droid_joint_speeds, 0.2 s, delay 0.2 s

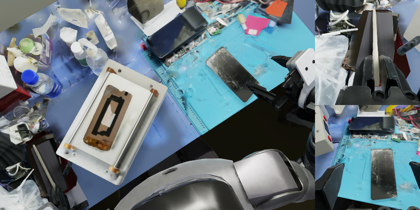R joints 14 -37 -65 -48 9 78 86, 169 -274 182, 74 33 -59, 37 -93 -6, 81. L joints 55 2 24 -31 -21 2 -23, 103 272 42, 87 16 -47, 18 -98 1, 7. Camera 90 3 724, 17 -7 -98, -37 -93 0

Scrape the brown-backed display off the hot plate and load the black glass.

[0.00, 0.00, 0.00, 0.00, 0.00, 0.00, 0.00, 0.00, 0.55, 0.96, 0.99, -0.01, -0.90, 0.09, -1.00, 1.00]
